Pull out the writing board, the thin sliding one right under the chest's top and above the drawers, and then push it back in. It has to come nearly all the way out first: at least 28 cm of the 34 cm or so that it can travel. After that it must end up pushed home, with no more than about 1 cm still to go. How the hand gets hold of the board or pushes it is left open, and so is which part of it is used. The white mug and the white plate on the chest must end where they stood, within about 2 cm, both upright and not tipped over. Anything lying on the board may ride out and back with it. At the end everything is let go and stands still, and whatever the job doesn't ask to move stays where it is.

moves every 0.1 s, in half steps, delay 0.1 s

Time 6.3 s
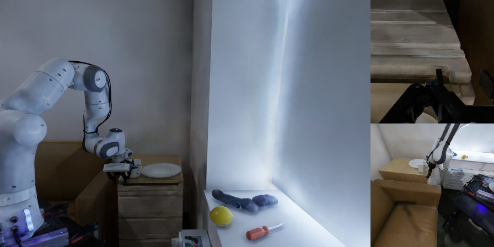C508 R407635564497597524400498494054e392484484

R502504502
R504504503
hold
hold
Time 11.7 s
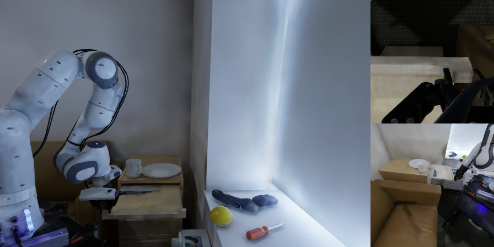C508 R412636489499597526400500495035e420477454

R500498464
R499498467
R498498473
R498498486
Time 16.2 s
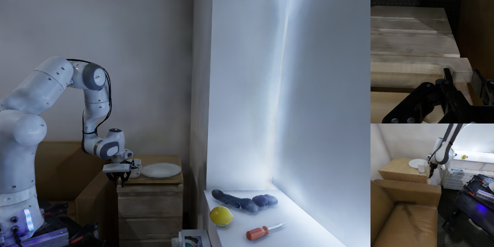C508 R407636560498598520400499492033e392483483

R497502560508506499490
R497502560508506499490
R497502560508506499490
R496502554506506499490
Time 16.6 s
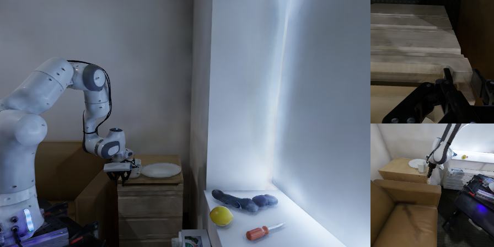C508 R407636563498598520400499492033e391484484

R497502548506506499490
R497502544508506499490
R498502540508506501490
R498502538508506501490
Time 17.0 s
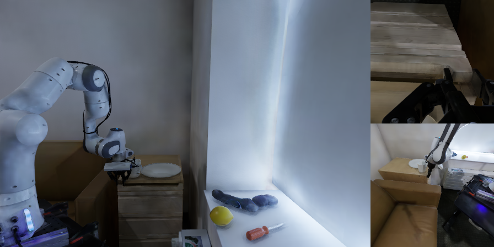C508 R407636565498598520400500492033e390484485

R499502536508506501490
R499502534508506501490
R499502534508506501490
R499502534508506501490
R500498516506504501530
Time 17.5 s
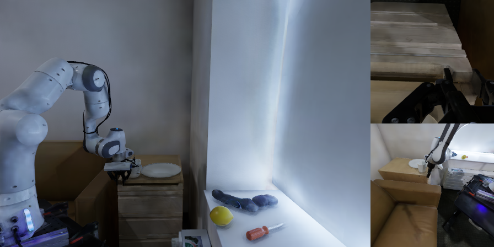C508 R407635565498598520400499492033e390484485

R501492496506504501530
R500476484506504501530
R508460471506504499522
R518434446507502497521
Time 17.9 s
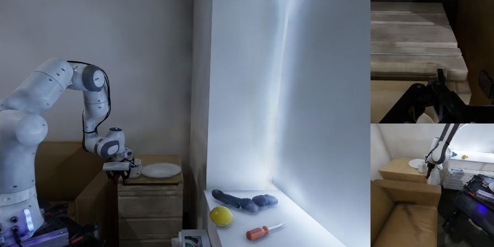C508 R405634565497598521400498494060e390482483

R520418422505502497512
R520408398502500498526
R518406383500500498519
R515422391501498496518
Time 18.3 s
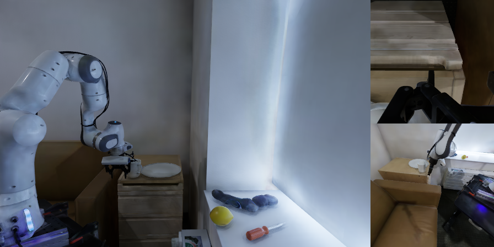C508 R407623560497597524400498495076e390474477

R513438403499496496509
R507466426
R505486444
R506502458
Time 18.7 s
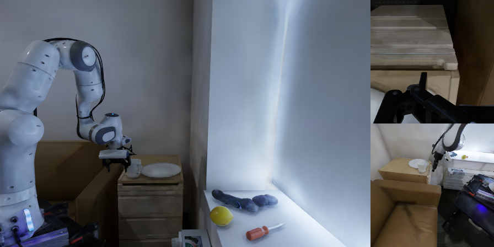C508 R407612551498597525400499496090e388465467

R507508465
R511510469
R510508471
R510506475
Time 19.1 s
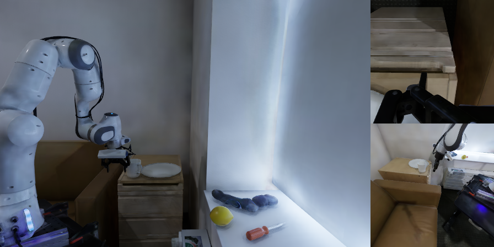C508 R407613549498597524400499495090e388464466

R506502485
R503500494
hold
R499498504
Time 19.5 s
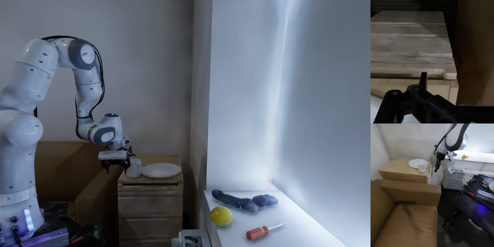C508 R408614547498597523400499494090e389464465

hold
hold
hold
hold
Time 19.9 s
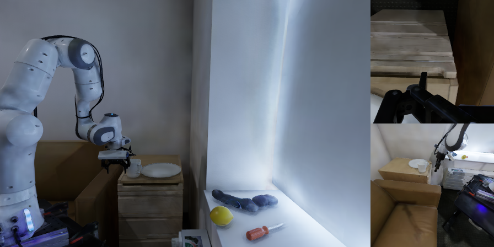C508 R408613547498597524400500494090e389463465

hold
hold
hold
hold
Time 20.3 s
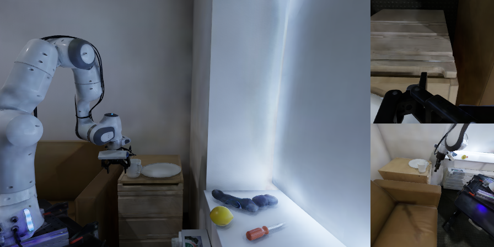C508 R408613547498597524400500494090e389463465

hold
hold
hold
hold
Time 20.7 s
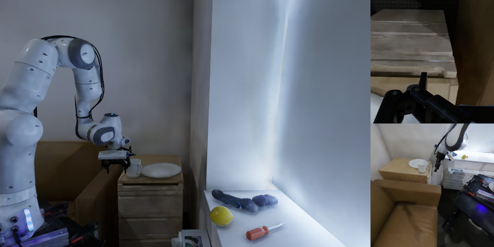C508 R408613547498597524400500494090e389463465

hold
hold
hold
hold
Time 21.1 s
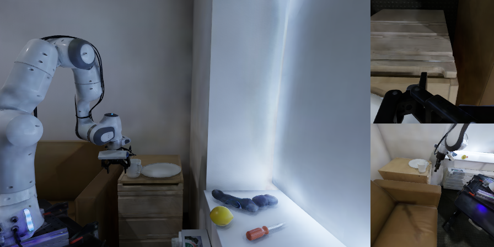C508 R408613547498597524400500494090e389463465

done
